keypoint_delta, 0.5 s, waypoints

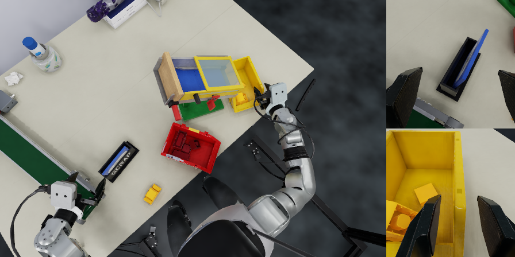R 236 761 355, -31 32 90, 95 1 32, 37. L -281 657 39, 18 53 83, 98 -3 -19, 75. Camera 823, 0 96 26, 100 0 0

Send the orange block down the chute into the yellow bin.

R506462478493500496500500501 L500500500504500499496500501
